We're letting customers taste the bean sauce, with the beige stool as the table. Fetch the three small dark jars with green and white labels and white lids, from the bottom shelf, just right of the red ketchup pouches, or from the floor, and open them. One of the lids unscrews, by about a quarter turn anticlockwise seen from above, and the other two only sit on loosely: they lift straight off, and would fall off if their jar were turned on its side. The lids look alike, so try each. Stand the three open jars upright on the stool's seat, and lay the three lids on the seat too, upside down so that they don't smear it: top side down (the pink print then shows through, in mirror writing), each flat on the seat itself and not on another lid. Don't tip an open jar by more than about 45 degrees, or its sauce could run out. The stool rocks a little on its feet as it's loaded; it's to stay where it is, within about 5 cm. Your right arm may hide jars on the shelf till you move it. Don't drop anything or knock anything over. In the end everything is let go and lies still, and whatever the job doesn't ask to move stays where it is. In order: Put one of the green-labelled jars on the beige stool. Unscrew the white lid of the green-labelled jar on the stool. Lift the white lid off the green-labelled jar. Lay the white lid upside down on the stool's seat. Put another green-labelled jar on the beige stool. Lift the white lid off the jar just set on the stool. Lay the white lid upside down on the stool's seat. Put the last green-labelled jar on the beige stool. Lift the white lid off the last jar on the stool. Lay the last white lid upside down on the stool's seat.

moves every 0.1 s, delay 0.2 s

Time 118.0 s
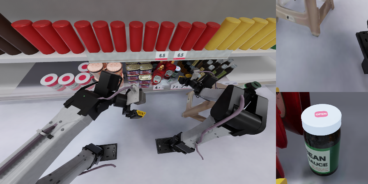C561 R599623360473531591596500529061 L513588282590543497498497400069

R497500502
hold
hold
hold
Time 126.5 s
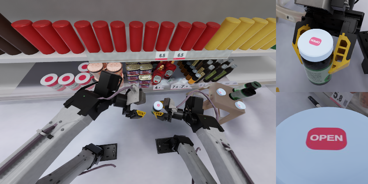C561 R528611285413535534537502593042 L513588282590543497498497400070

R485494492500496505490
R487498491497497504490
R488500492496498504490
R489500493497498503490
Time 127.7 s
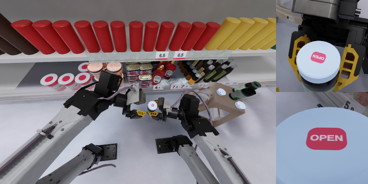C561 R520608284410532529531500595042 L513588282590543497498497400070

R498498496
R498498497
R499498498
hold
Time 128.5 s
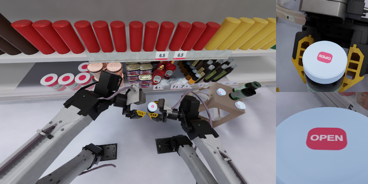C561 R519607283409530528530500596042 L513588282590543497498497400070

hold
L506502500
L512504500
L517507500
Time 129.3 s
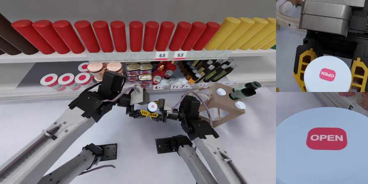C561 R519607283409529528530500596042 L518587282591541497497501400070

L510515502496498504500
L508514502497498503500
L509513502498499503500
L511513501498499503500
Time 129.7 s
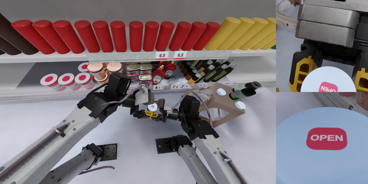C561 R519607283409529528530500596042 L522589282591541497497499400070

L512513502498499503500
L511513502498499503500
L508513502498499503500
L505512501498499503500
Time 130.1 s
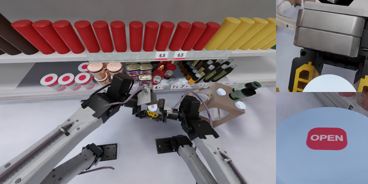C561 R519607283409529528530499596042 L524589282591541497497499400070

L504510501498499503500
L504510501499499503500
L504510501
L503510501
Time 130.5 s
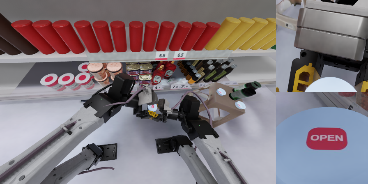C561 R519607283409529528529499596042 L525590283591542497498498400070

L502508501
L501505501
L501502500
hold
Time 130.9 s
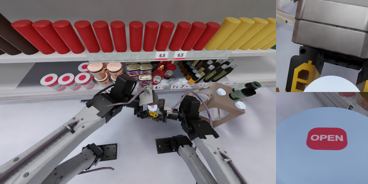C561 R519607283409529528529499596042 L526592283590544497498497400070

hold
hold
hold
L500500500500500500465
L500500500500500500465
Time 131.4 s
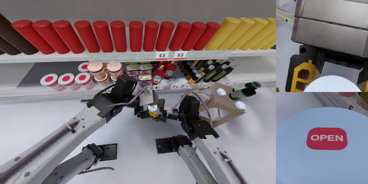C561 R519607283409529528529499596042 L526592283590544498499498400070

L500500501500500500483
L498500503500499500489
L499500503500499500489
L499500502500500500489
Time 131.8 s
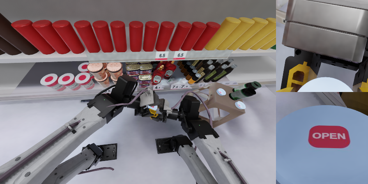C561 R519607283409530529530499595042 L526593282590544496498497400046

L500493501
L500485501
L500485502
L501486503
R507501498 L493488503503500498490
R515502496 L485488503503500498490
R526497499502503500490 L478488503503500498490
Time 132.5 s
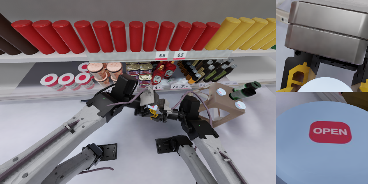C561 R519607282409530528529501596042 L526592282589545495498494400046

R533488504508506500490 L477484500504502496490
R535476513515511499490 L480479497503503494490
R535472517518515498490 L483478496502503493490
R534471518515518498490 L490476497498503492490
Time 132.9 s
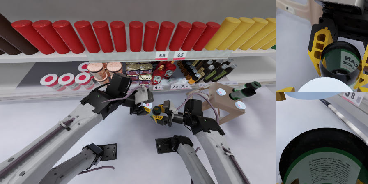C561 R528611280411534532538514591042 L519594284588548498503491400046

R533472517510520498490 L494474498496502491490
R532473516506521499490 L500472500494501490490
R532473516503522501490 L504473501491500490490
R533475516501524503490 L508476502488499491490
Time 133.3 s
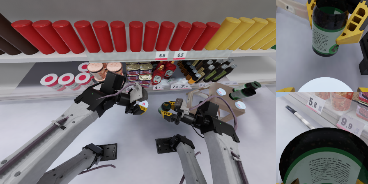C561 R540604285422531555558501582042 L515592285589545497503486401046

R534475516499525504490 L509477503486499491490
R534477514496526505490 L510478503485498492490
R536479514495527506490 L511478503485498492490
R537481515495528506490 L512477502485499492490
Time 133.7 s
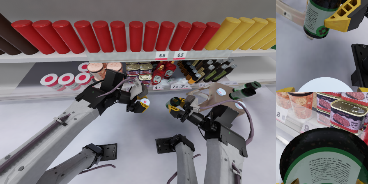C561 R551598291439528574576496565042 L517589287592539495506474404046

R539483515495529506490 L512478502484499492490
R540486515494530507490 L513479501484499493490
R542489515494531507490 L513479500484499493490
R544490515495533507490 L514479499484500493490
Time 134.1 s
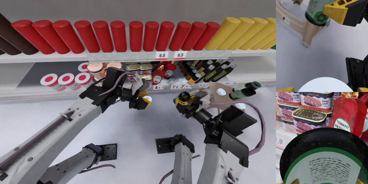C561 R561592296458526587589496545042 L520587290594534495509461408046

R545489514496534506490 L513480499484500493490
R547489514496534505490 L513481498483500494490
R547489514497534504490 L513482498483500494490
R549486514498535503490 L513483498483500494490
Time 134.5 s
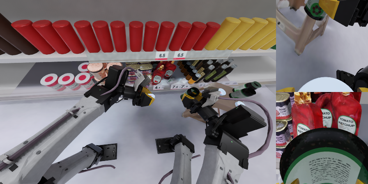C561 R572589300481527594598501519042 L523584292596528495511449415046

R551482514499536502490 L513484498482500494490
R553478513500537501490 L513486498481500495490
R554475512502537499490 L512489498481500496490
R555474511502538499490 L512490498481500496490
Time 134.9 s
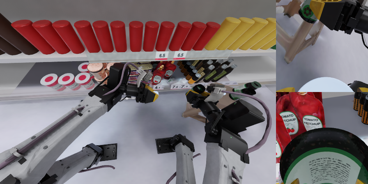C561 R582590305505532595600506493042 L527580295598521496510437423046

R555474509503538499490 L512489499482499496490
R555473508504538498490 L512491499481499496490
R554472506504538497490 L512493500481499497490
R554473505504539497490 L512495501480498497490
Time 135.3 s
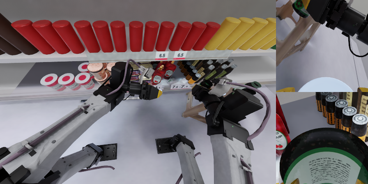C561 R593589311529536589594506467042 L530577296599515495508426433046

R553471504506539496490 L512495502481497497490
R553469503506539496490 L511495502481497497490
R552470501506539496490 L511497503481497498490
R551470500507539496490 L512498504481497498490
